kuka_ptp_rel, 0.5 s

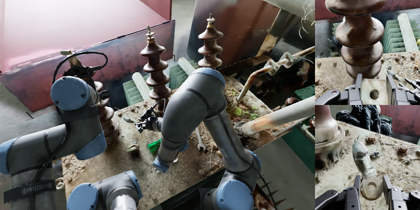R joints -36 -128 -136 49 92 0, 442 122 53, 46 69 -56, 82 -58 -3, 33. L joints -71 -39 -126 -65 91 -1, 324 251 403, 60 22 -77, 34 -94 0, 36. Camera -112 -13 903, 63 1 -78, -1 -100 -2

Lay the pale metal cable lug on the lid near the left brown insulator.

R: PTP_REL {A1 0.49, A2 -4.63, A3 1.64, A4 2.78, A5 -0.51, A6 0.10}
R: GRIP(49.8)
L: GRIP(0.0)
